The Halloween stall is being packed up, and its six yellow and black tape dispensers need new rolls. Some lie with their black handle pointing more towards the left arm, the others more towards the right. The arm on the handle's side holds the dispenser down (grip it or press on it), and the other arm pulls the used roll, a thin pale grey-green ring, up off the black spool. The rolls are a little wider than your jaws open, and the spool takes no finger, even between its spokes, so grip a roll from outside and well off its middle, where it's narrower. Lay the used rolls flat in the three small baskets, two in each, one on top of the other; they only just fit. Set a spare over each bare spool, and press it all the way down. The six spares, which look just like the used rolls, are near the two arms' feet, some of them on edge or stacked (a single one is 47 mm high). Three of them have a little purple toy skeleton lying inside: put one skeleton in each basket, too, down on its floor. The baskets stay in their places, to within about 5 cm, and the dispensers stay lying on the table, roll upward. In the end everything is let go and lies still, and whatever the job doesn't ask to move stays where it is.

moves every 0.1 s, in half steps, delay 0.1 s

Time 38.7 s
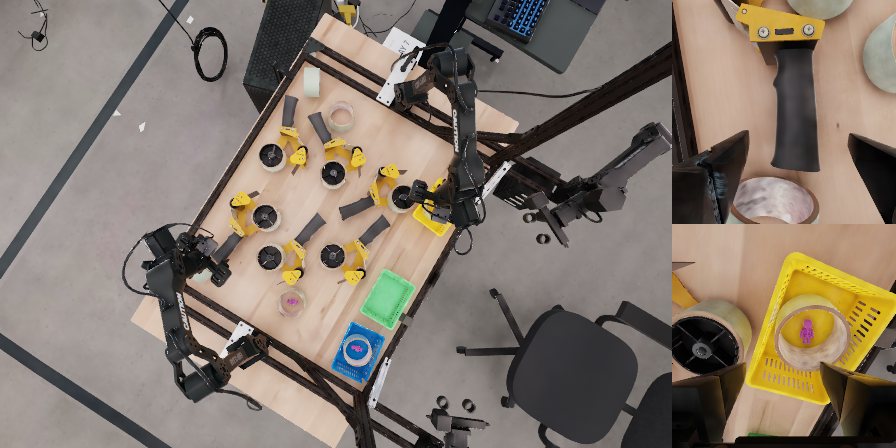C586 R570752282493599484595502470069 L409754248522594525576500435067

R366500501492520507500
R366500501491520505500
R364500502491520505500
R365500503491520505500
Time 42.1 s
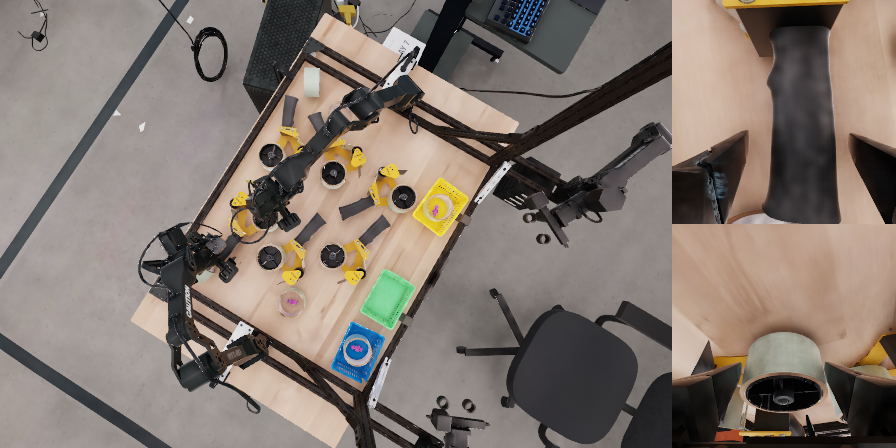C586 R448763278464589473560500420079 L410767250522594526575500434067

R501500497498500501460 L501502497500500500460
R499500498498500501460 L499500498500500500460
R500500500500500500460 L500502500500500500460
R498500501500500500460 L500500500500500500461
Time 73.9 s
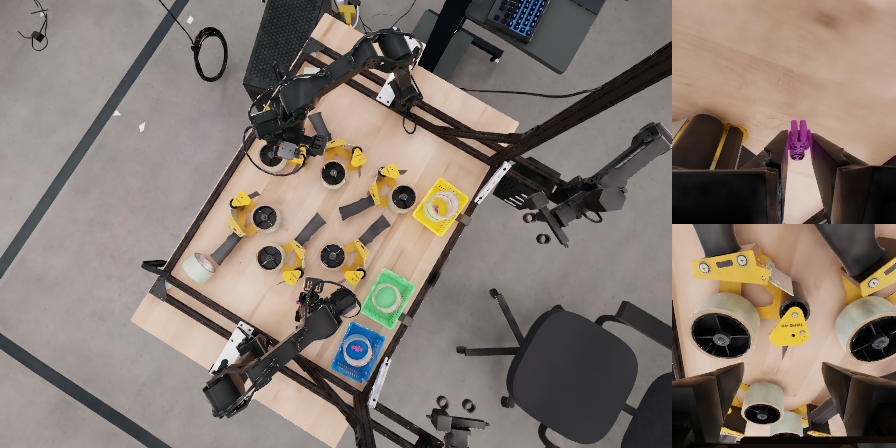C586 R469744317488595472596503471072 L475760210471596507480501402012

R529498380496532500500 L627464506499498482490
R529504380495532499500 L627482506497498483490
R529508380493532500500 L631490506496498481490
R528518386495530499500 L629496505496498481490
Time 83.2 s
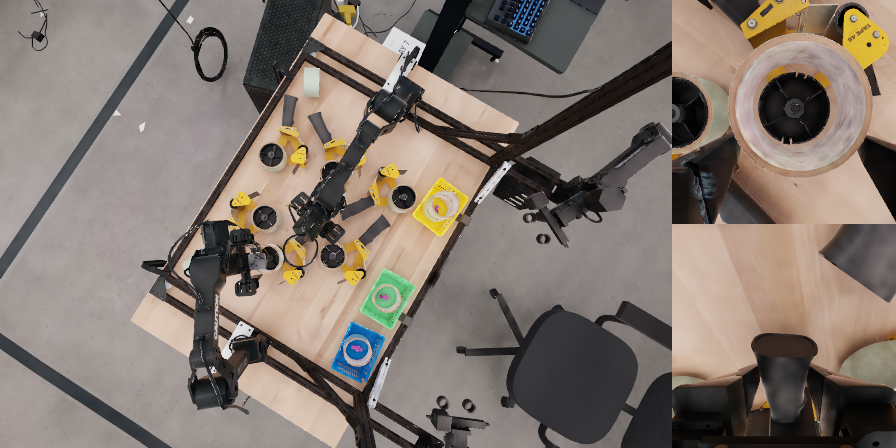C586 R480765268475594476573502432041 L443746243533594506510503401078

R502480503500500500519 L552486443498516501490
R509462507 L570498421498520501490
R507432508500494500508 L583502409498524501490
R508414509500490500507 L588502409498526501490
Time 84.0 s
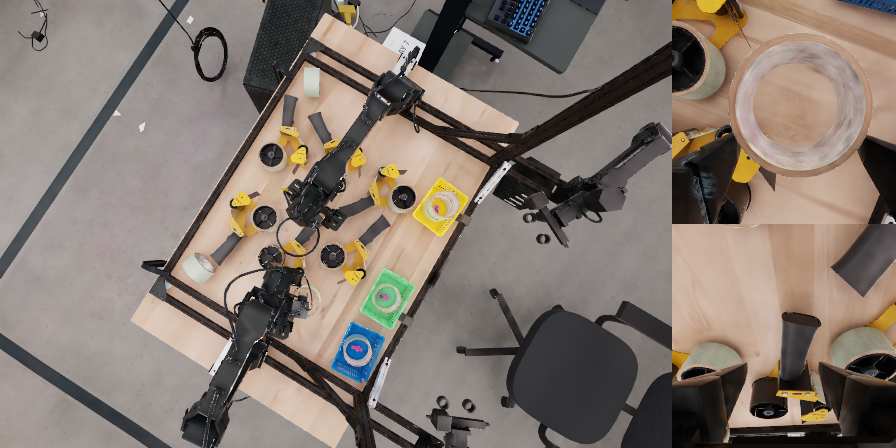C586 R481747277479594472582502444067 L473743213531595495479501402078

R506508636503448501500 L588502409498524501490
R505508639503446501500 L589506408498524501490
R507506638503446501500 L589510408500524500490
R507508638503446501500 L589512410500524500490
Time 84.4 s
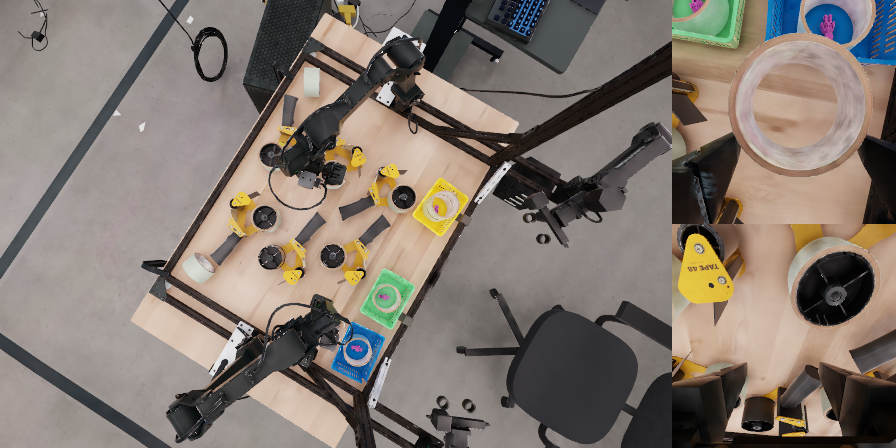C586 R481747303490594467597502476067 L491744194529595488462500407078

R507508638503446501500 L580514420500522500490
R509512637503446501500 L572514429500518500490
R508516635504448500500 L552522451500512500490
R507520633504450500500 L535532465501510502490
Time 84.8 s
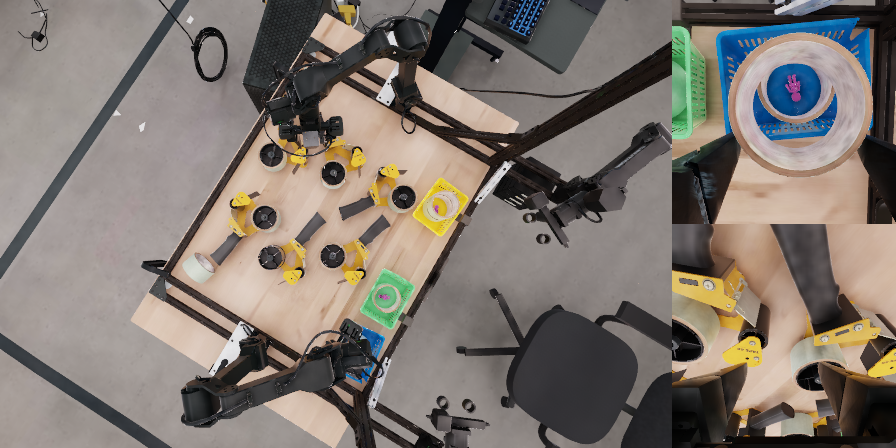C586 R482748330502594465599502512067 L507747178527595483448500414078

R508520612502456499500 L517532485
R506518592502464499500 L505528497
R503512561502476499500 L500516504
R503508540500486500500 L499506503
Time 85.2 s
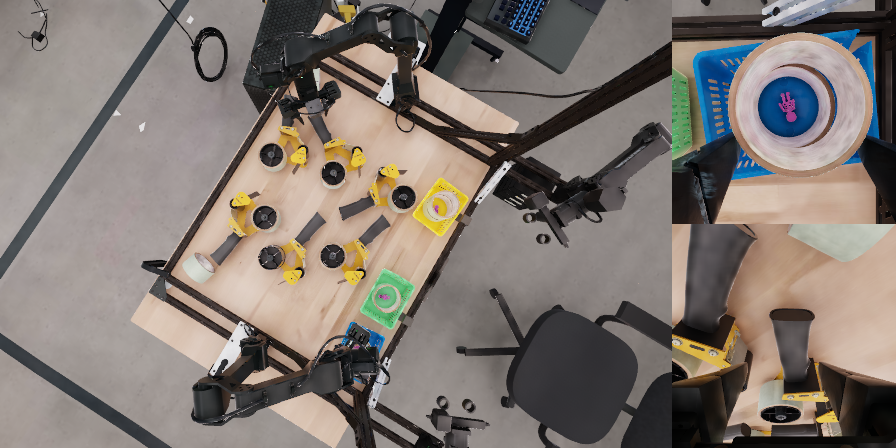C586 R483751351511594467592503539067 L511753175526595482445500416078

R502504515
R503502505
hold
hold
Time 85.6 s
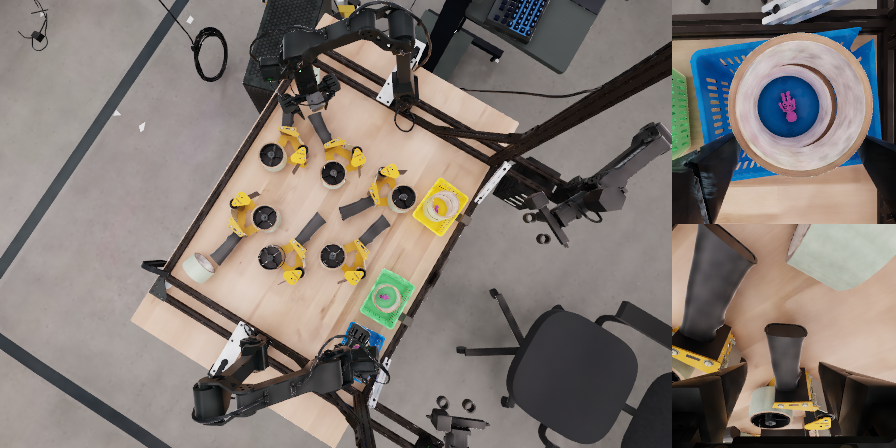C586 R483752354512594467590503543067 L510754175526595483445500416078

hold
L501500502500500500514
L501500502
L493492504
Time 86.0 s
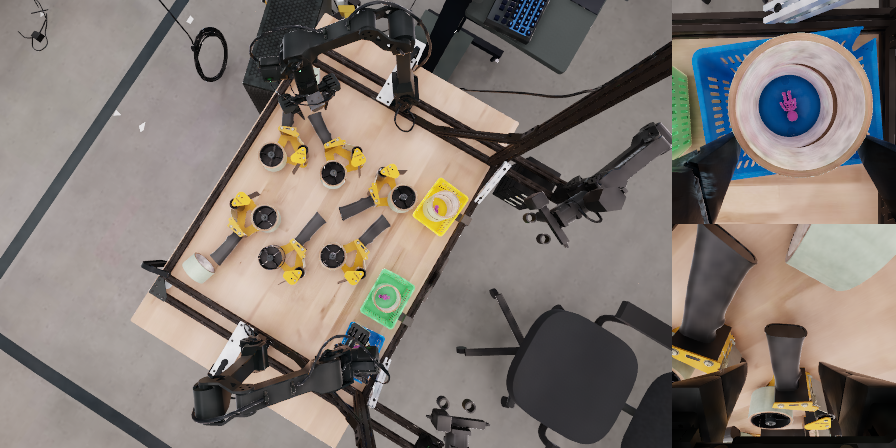C586 R483752354512594467590503543067 L510754175526595483446500416079

L486484508
L483466519500496500500
L484452528501494497500
L486466562501482497500
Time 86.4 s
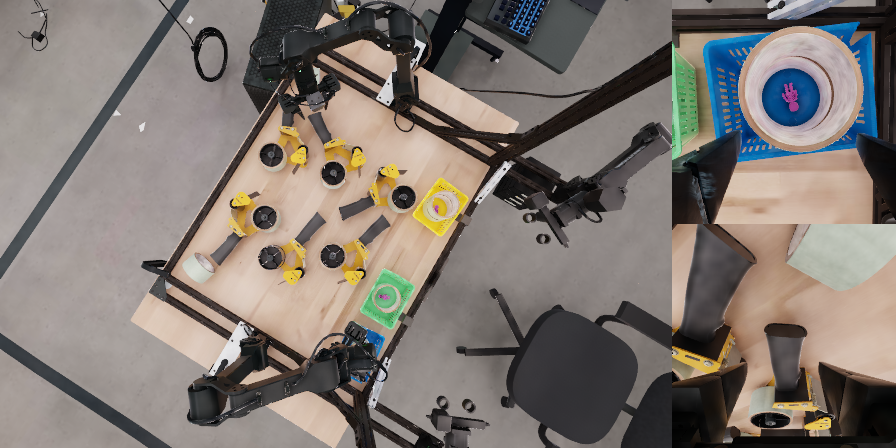C586 R483752354512594467590503543067 L508749178526595483447500415079

L486490590501470497500
L484500614502460499500
L482500622503458498500
L483500629502458496494
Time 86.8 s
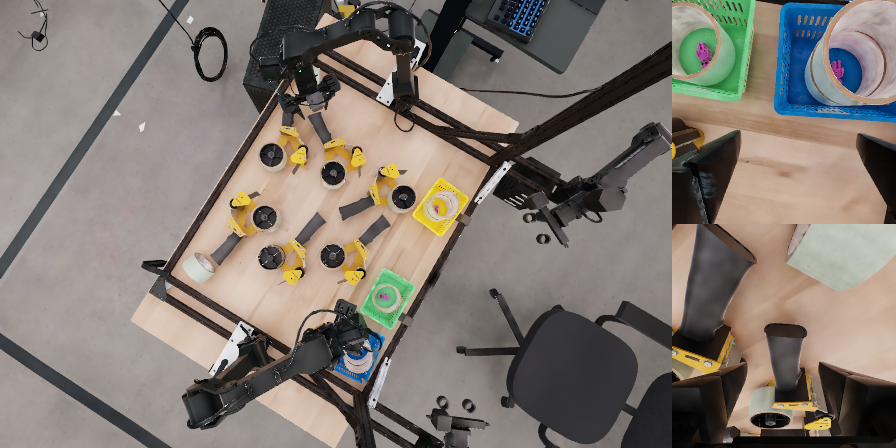C586 R483752354513594467590503543067 L505746196531595491467502406079

L482500631502458496494
L482498631502458496494
L481498630502456496500
L481498630502456496500
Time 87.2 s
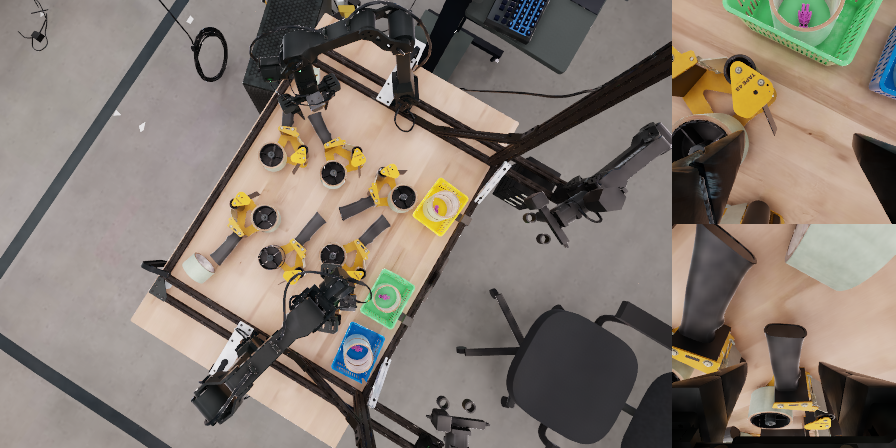C586 R483752354513594467590503543067 L500746222534594502496504400073

L483498629502458496500
L481500630502458496500
L481498630501456495500
L481502630501456495500
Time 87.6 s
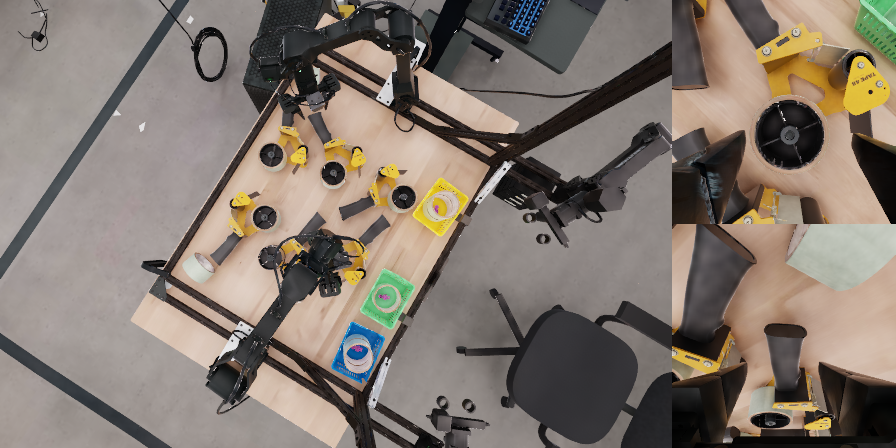C586 R483752354513594467590503543067 L497746247535593514525505403073

L481504630502456496500
L480510631501456497500
L480514631502458496500
L481518625502458496500
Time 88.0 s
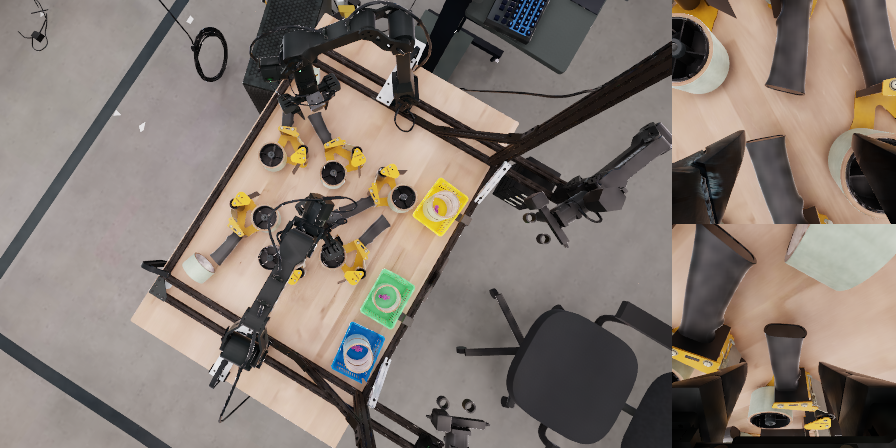C586 R483752354513594467590503543067 L493748273531592525553505415073

L481520621502460496500
L486516601502466496500
L489514583501472497500
L490510554499482498500
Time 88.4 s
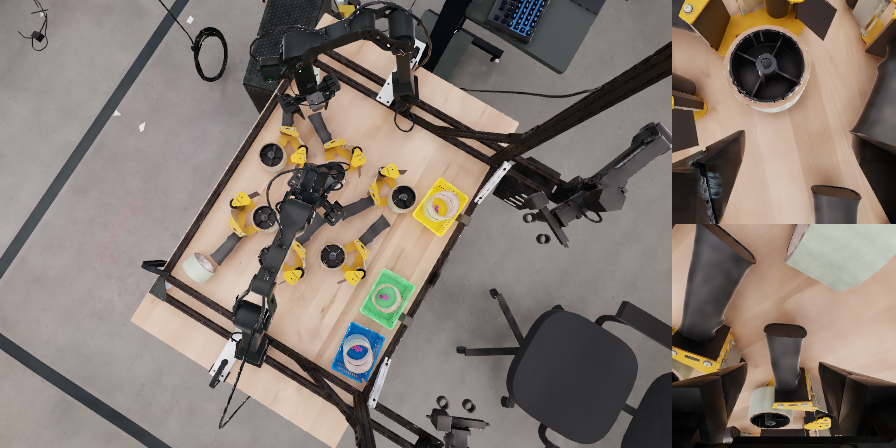C586 R483752354513594467590503543067 L489752294525591534573505432073

L493506535500488500500
L496506514
L498502504
hold
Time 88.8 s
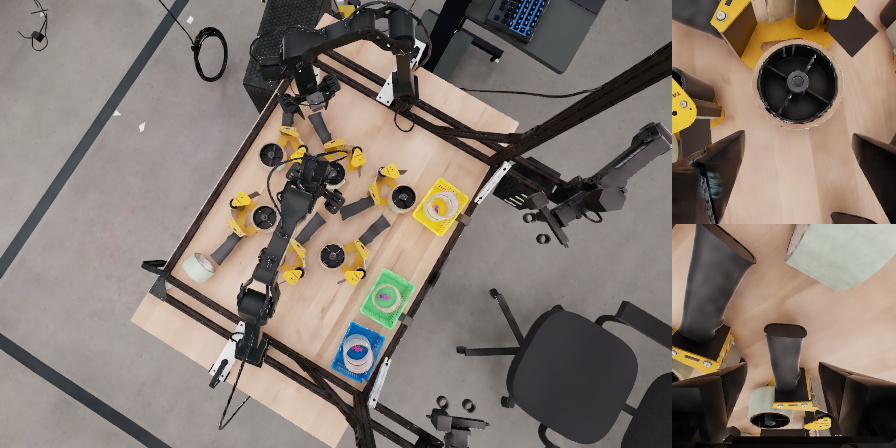C586 R483752354513594467590503543067 L488753300523591536578505438073

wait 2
R501518497 L501516502500500500506
R502534496 L501530502499500498506
R505554492499498498500 L506546510
R505562492 L512552516
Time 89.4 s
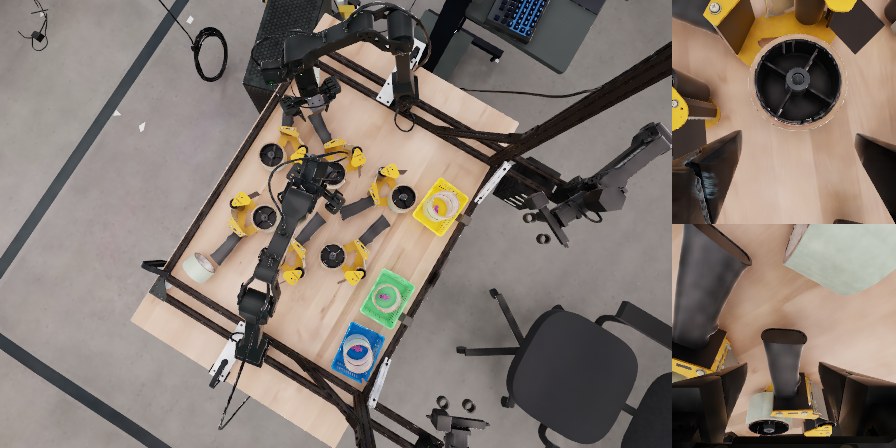C586 R484756354513593467590502543067 L488757301523591535578505438077

R502550492 L513540522
R502534496 L517526525
R501514497 L516512523
R502506499 L515506517
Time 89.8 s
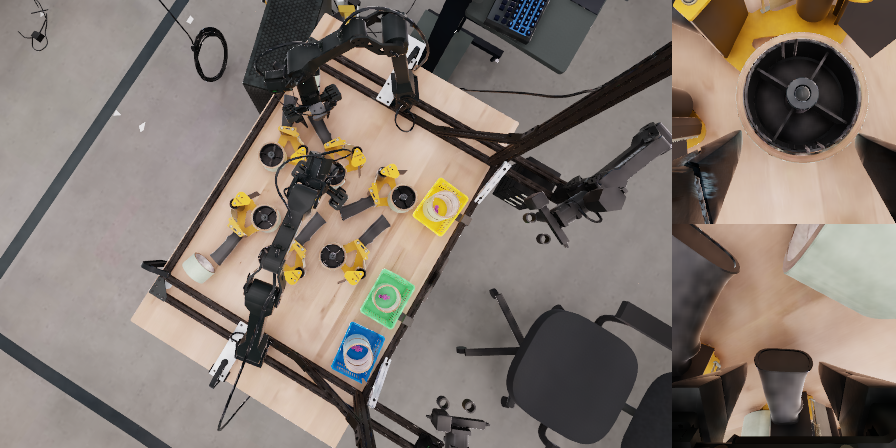C586 R484765353514593467590502544067 L491764305523591535578504437078

L507502508
L502502503
R500500500502500499460 L499502503500500500460
R499498498500500500460 L499502503500500500460
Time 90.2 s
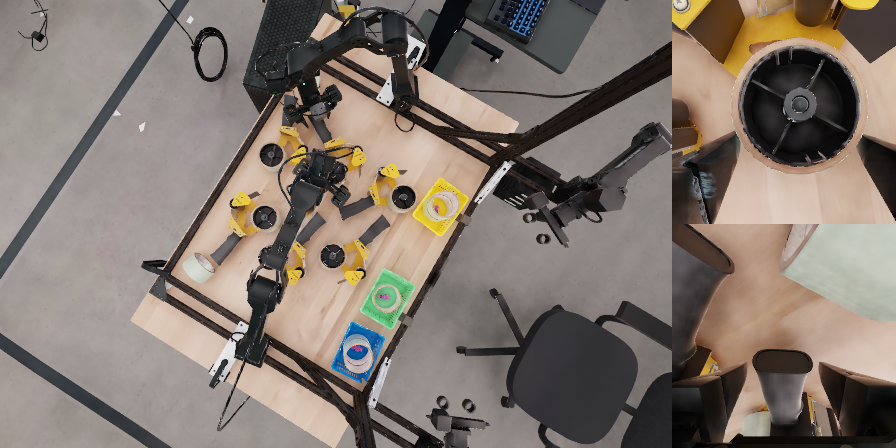C586 R485765353514593467590502544061 L493764306523591535578504438079

R498500501500500500460 L501502502501500502460
R500502500500500500460 L500500500500500500460
R502500499500500500460 L500502500500500500460
R500500500500500500460
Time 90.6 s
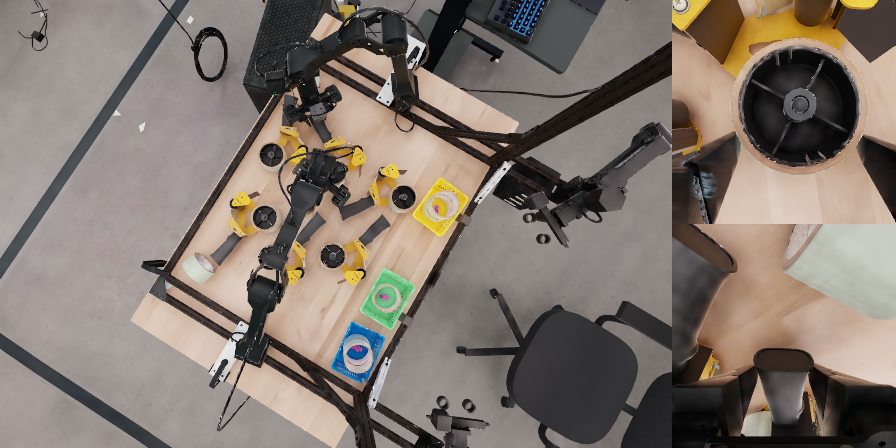C586 R485765352514593467590502544046 L493764306523591535578504438078

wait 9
L499482498
L500464496
L501438497
L502422496
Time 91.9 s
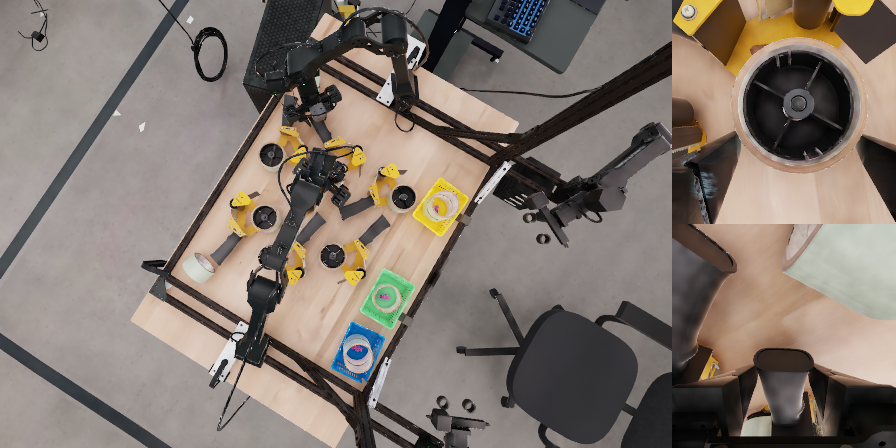C586 R485765352514593467590502544046 L492761306523591534578504437078

L503418498509500495490
L502424496515502494490
R503500501502500499516 L510452473511504496490
R501500502502500499516 L521474448505506497490
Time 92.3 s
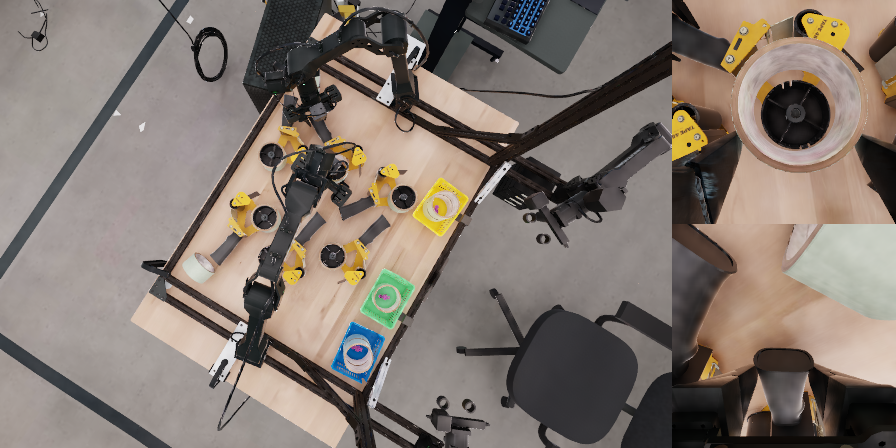C586 R485765352514593467590502544046 L493746305525588540578506438077

R499480505500500500515 L536492411499508498490
R497460511 L545502387496508500490
R497452518493520504508 L550504373494510501490
R497456523486538511508 L550502373494510501490
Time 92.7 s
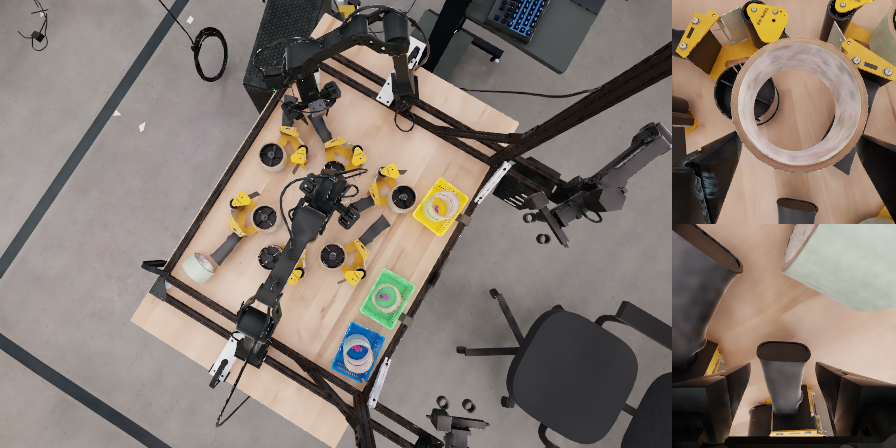C586 R484760354513593466591502542062 L501744287528588538574505433077

R497466527480554514515 L547500372494510501490
R498472529479558515511 L550500373496510500490
R498476532474564515507 L552502372496510500490
R496478537472566516500 L549502371494510501490
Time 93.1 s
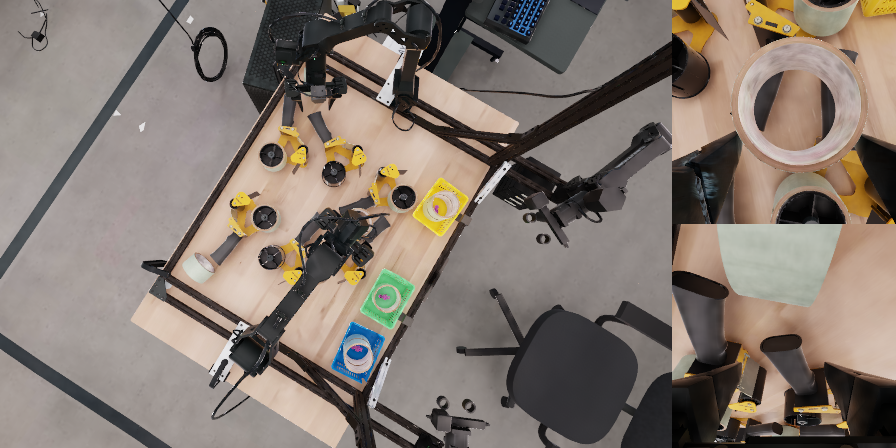C586 R484754359490588454599514506078 L511744262530590533569503428077

R498482536472566516500 L549504371494510501490
R497484534475566517500 L550504373496510500490
R497488534475566517500 L552510372497510499490
R499488538475568517500 L550512373497510499490
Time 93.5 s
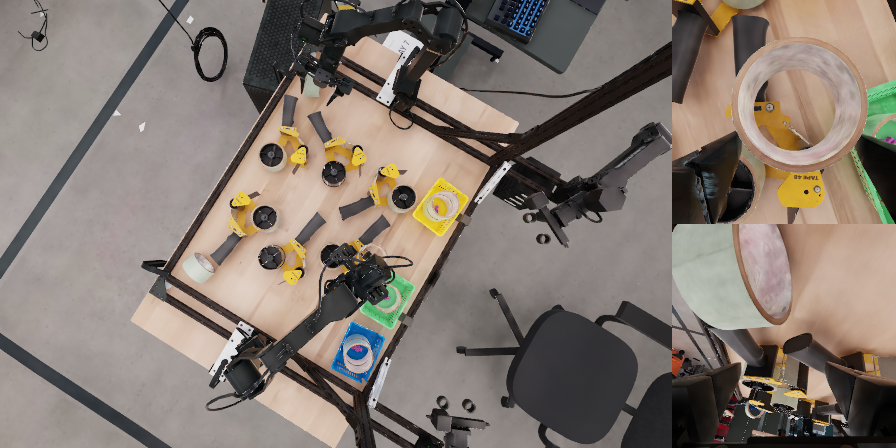C586 R483750367457577452588522458079 L521745236532591528564502423077

R499490538473568518500 L546516382497508499490
R499490538473566518500 L541516392499508498490
R500492539473566518500 L530522422
R498490540475568517500 L521530441500504500490
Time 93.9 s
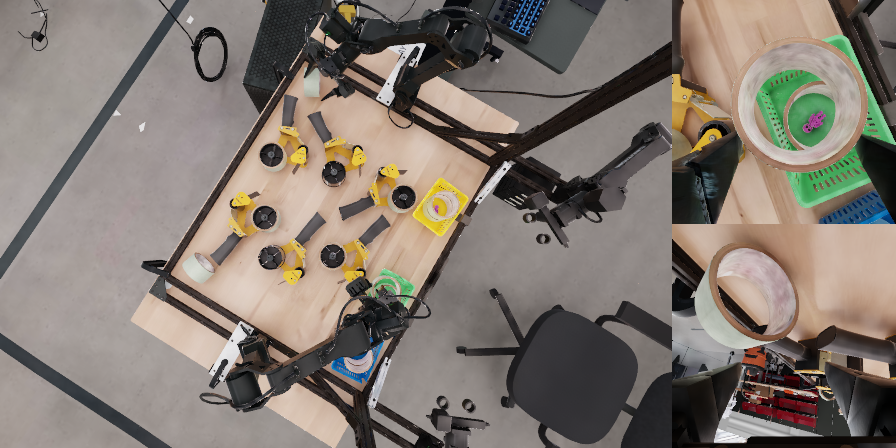C586 R483748374429563467555520419079 L530748214534591525559501419077

R498490540472568516500 L509530476
R499488538473566518500 L502530492
R501492532479556515500 L498516501
R502494527482546513500 L499506498
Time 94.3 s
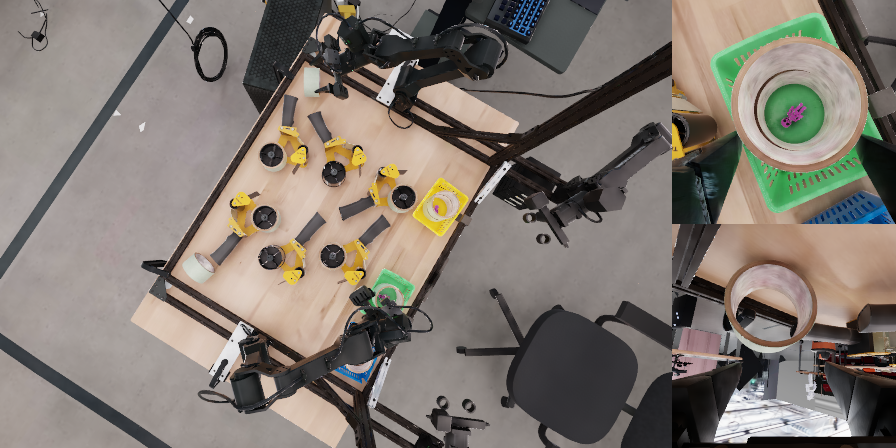C586 R483747382414551494512509401079 L532753209534591525559501419077

R501496521489530509500
R501496513494520506500
R501498506497508502500
hold
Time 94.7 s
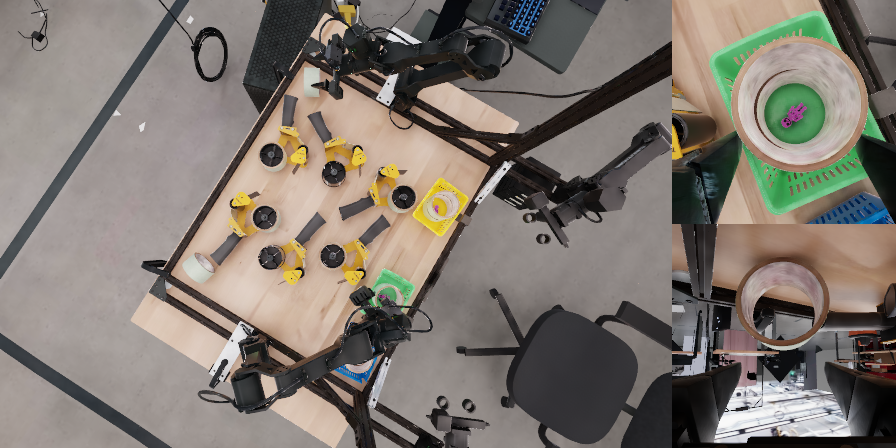C586 R483746385412546509492503400079 L532754209534590526559501419076

hold
hold
hold
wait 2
R500514500500494500500 L498500501500500500514
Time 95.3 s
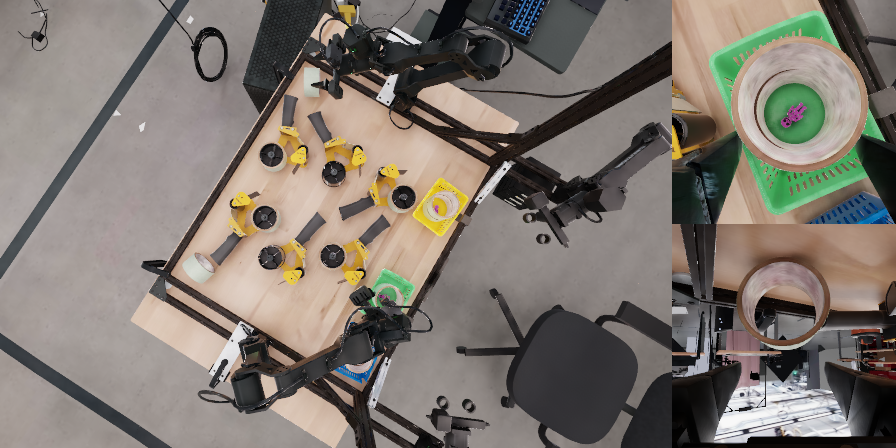C586 R483746385412546509491502400079 L532754209534590525559501419076

R500528500502488499500
R499540498500490500500 L493492497
R499548498 L489484493
R500542500 L477466493498500501500
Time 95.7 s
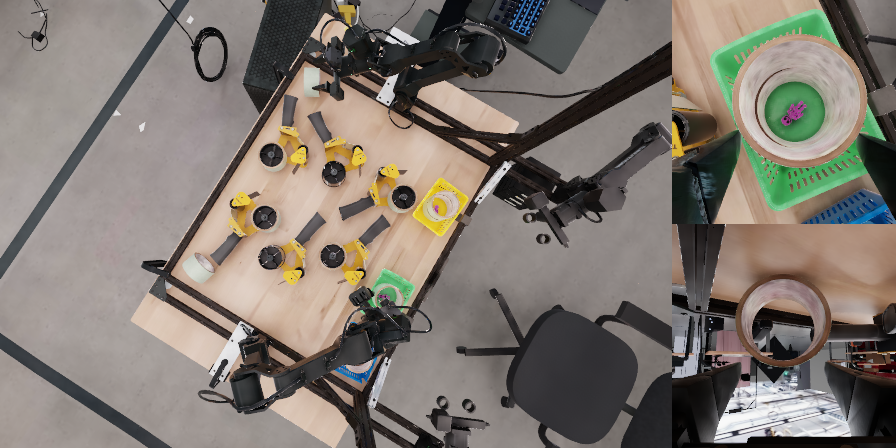C586 R483752385411546504497502400079 L531753209534591525558501419079

R501528502 L469452495498500504500
R500514500 L440466508491500512500
R500506500 L413488519487500517500
R500502500500502500460 L389504529481498523500
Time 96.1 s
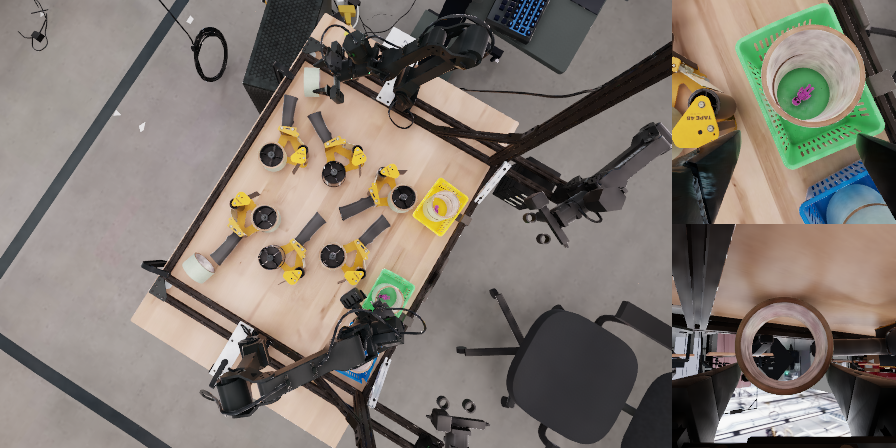C586 R483756385411546504497502400079 L522746209529593522559501419079

R500500500500500500460 L380502529480498526500
R500500500500500500460 L372502532481498527500
R500500500500500500460 L372502532480498526500
R500502500500500500460 L374500531480498526500
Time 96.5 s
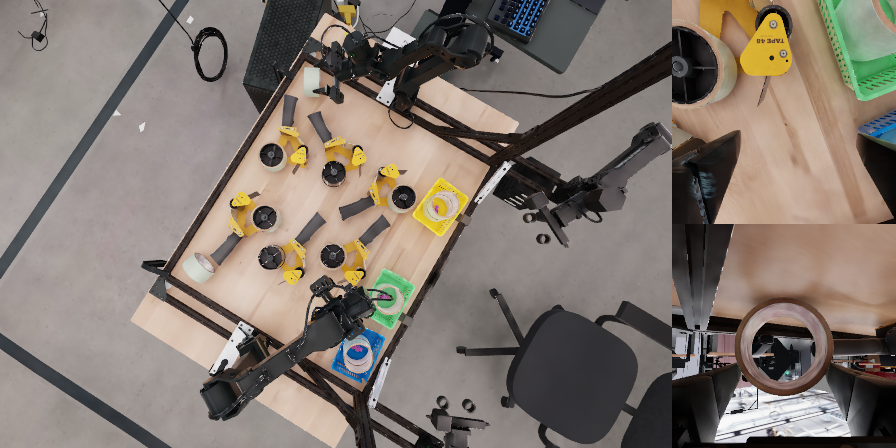C586 R483756385411546504496502400078 L498746215512599509560500420079

L373500529480498526500
L373502529480500526500
L374500531480498526500
L374498531479498527500
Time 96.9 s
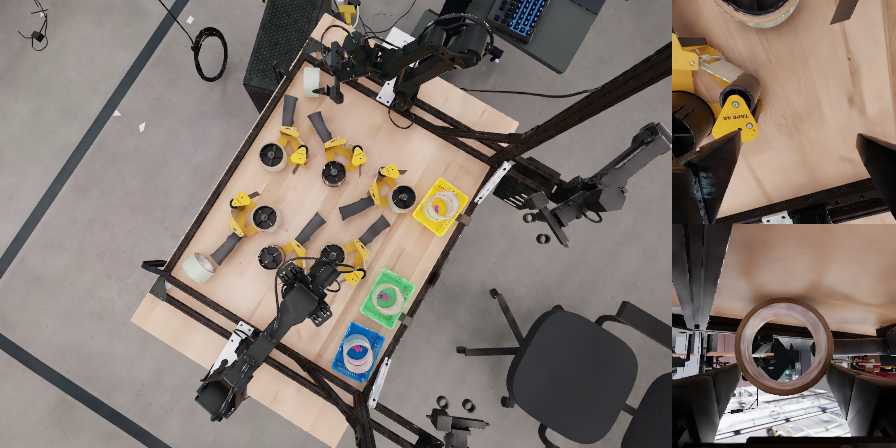C586 R483756385411546504496502400078 L473746220495600494561499421079

L374498531481498527500
L374498531481500527500
L374498531481500527500
L374498531479498527500
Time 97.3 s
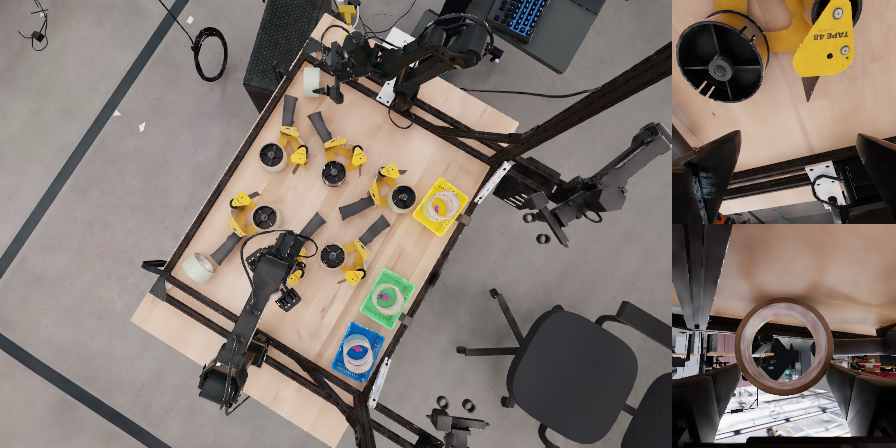C586 R483756385411546504496502400078 L448745227477595481562499421079

L375500532480498526500
L375502532480498526500
L371502530481498527500
L376502530481498527500
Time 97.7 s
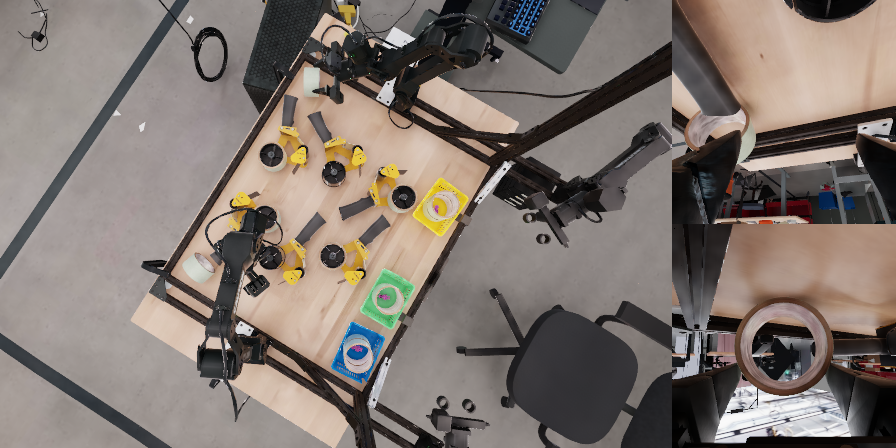C586 R483756385411546504496502400078 L422746233461586467563499422079

L380502529482498525500
L401502526484498521500
L420500522487500517500
L448500514491500512500
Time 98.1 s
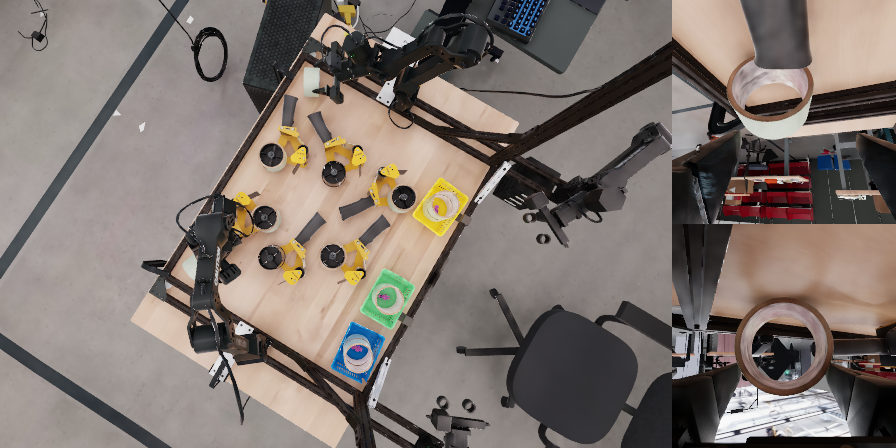C586 R483756385411546504496502400078 L401746238449574457564500423079

L466500509495500508500
L484500505
L494498501
hold
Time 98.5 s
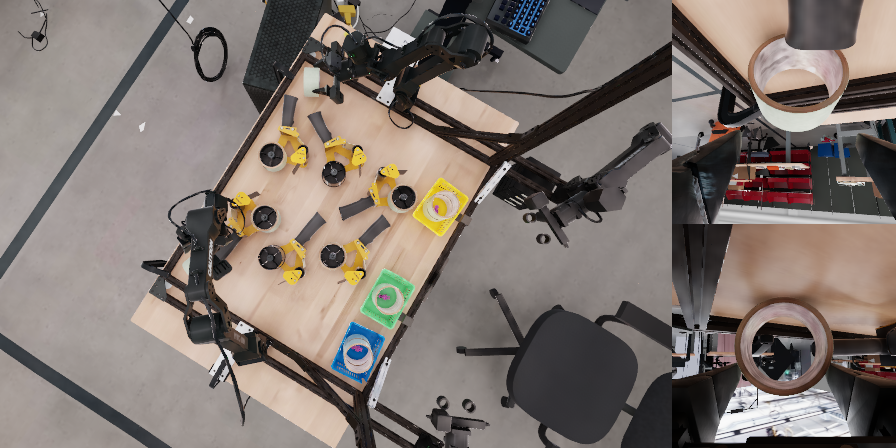C586 R483756385411546504496502400078 L394746239445570454564500423079

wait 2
R502480499 L489510490
R502464499 L479520480
R510444482490508487490 L482538485
R519428465480516477490 L491550493
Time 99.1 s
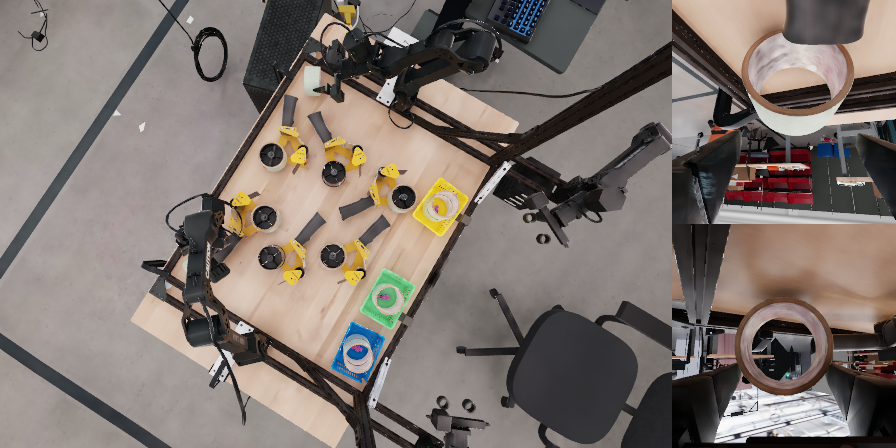C586 R483752385412547504496501400078 L392749237445570454564500423079

R534434447469524463490 L499542498
R539440437464528459490 L499530498
R542462429460528456490 L500514500
R542484429459530455490 L501506502
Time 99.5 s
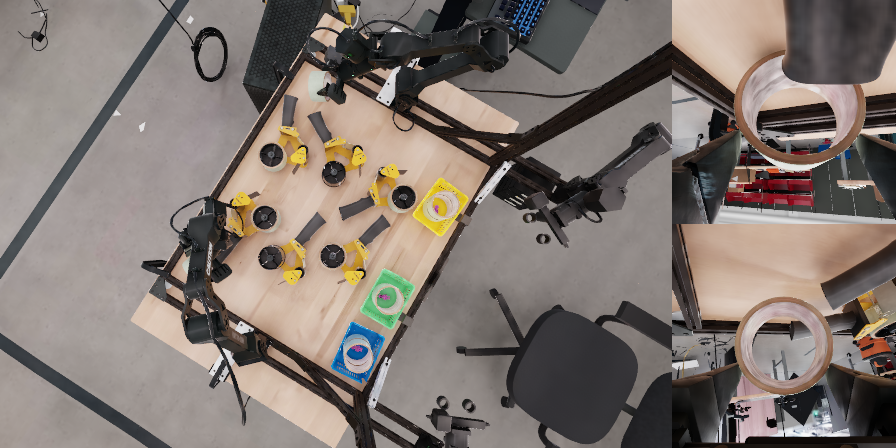C586 R490741374429570505478485404077 L392756237445570455564500423079

R538498424460530452490 L501502502500500500460
R537500422460530452490 L498500501500500500460
R527498419458530453490 L500500500500500500460
R518498417458530453490 L500502500502500499460
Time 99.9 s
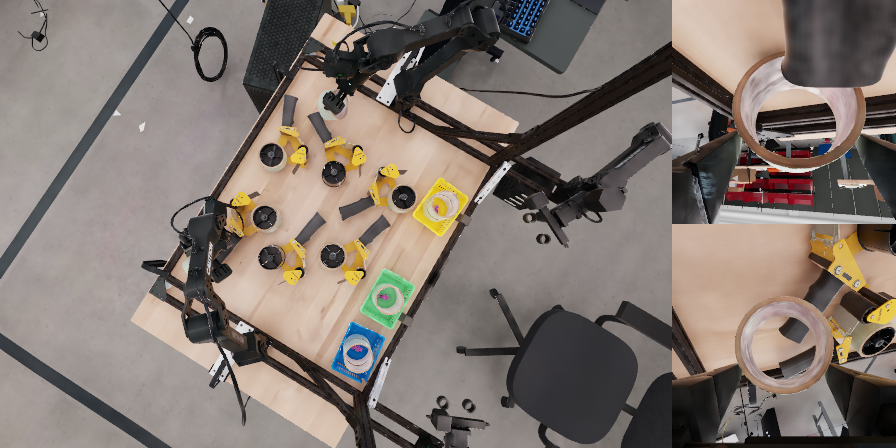C586 R498740359457590497450473417077 L392756237445570454564500423079

R506498413458530453490 L501502502502500499460
R498498410457530451490
R494502411459528450490
R492504412459528450490
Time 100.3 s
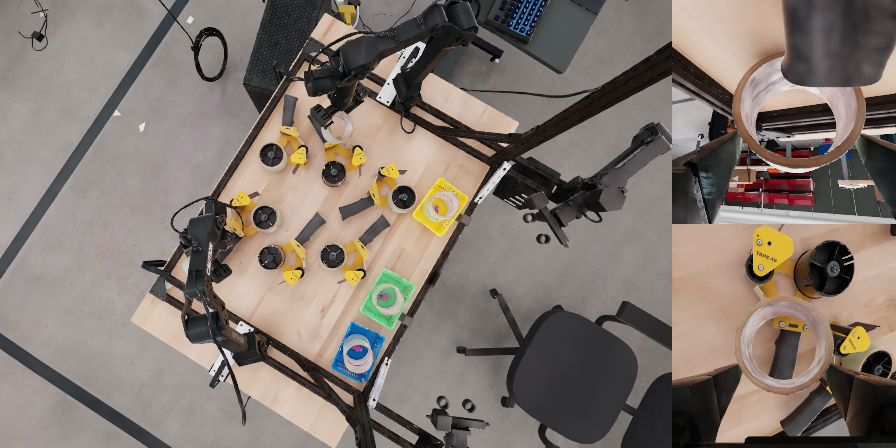C586 R499740342487596477425475439077 L392756237445570455564500423079

R490514413460528452490
R488522414459528455490
R490528429466524462490
R490528441473520470490
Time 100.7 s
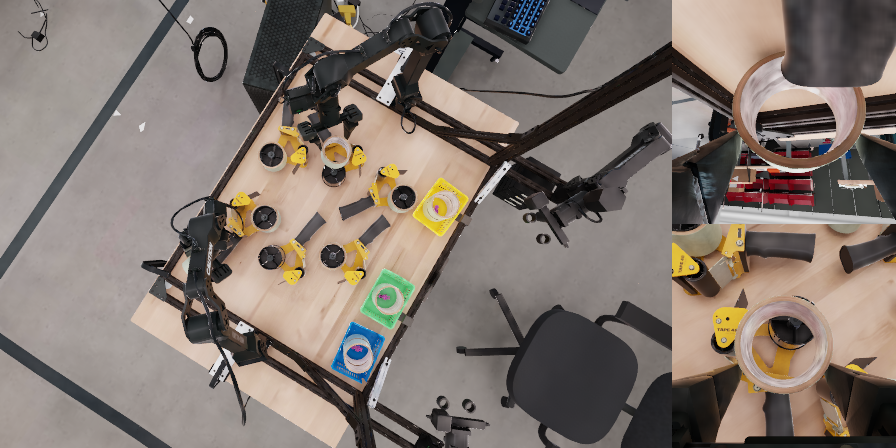C586 R497744326511587452409490461077 L392756237445570455564500423079

R494522462482514478490
R496514474487508487490
R496504489493504497490
R498500497
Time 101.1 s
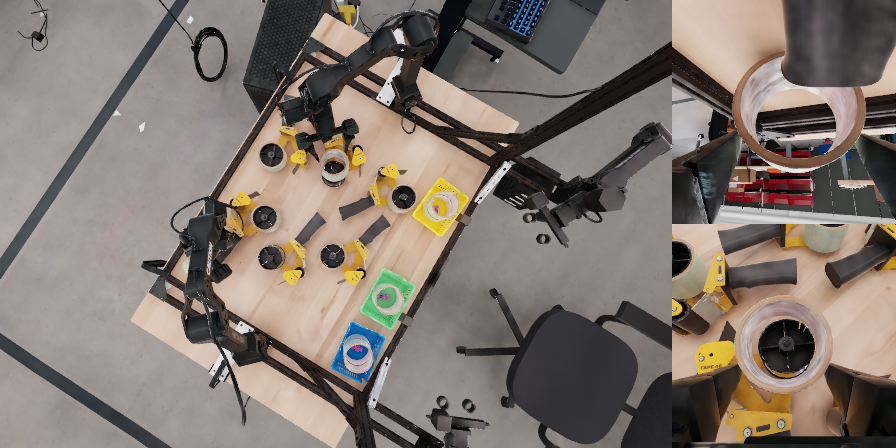C586 R497748319518579442405499470077 L391756237445570455564500423079

hold
hold
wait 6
R500508500
R498514501
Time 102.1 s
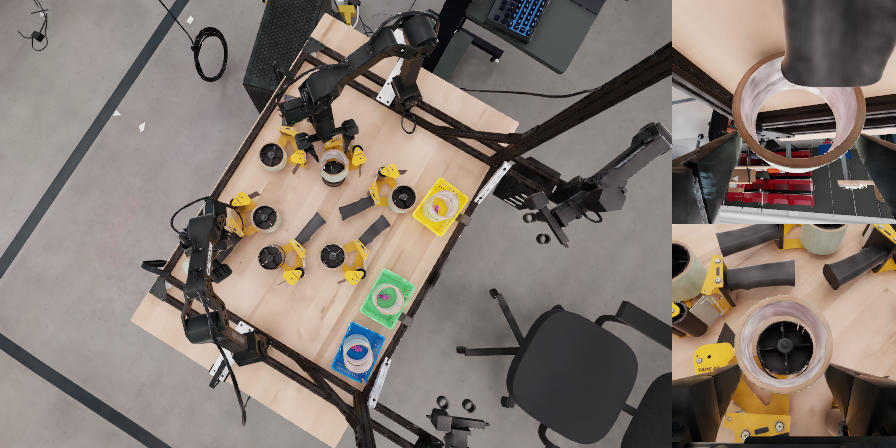C586 R496748318517579441405498470077 L391756236445570455564500423079

R500518500
R500516500
R500512496
R502510492
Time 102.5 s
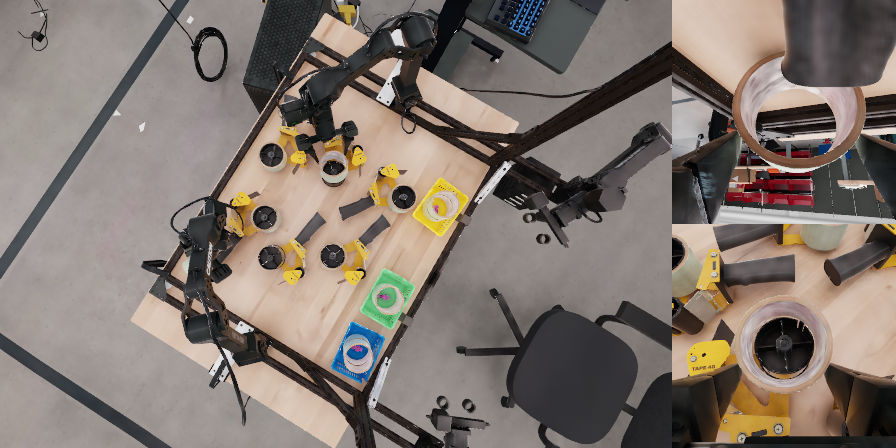C586 R496751318517579441405498470077 L391756236445570455564500423079

R502510492
R501512497504500500490
R502514499505500501490
R502514499505500501490
